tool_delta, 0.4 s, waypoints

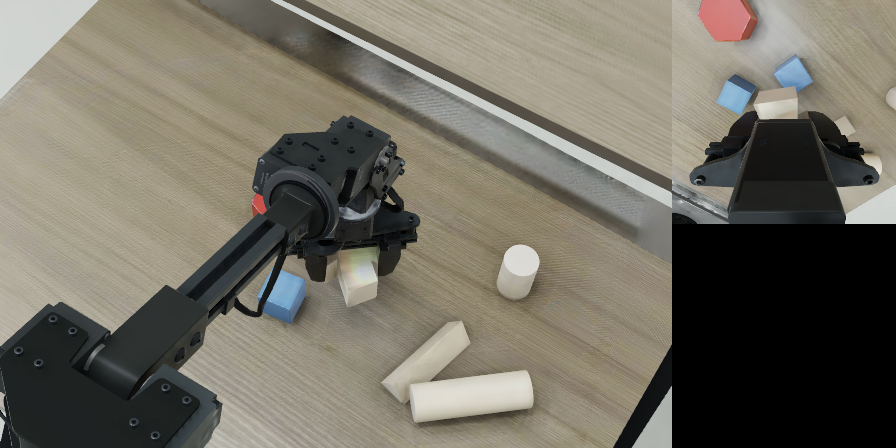R 11 762 388, -1 100 -1, 99 1 12, 45. Camera 844, 0 88 48, 100 0 0

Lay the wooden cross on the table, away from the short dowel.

R512369514500502547487
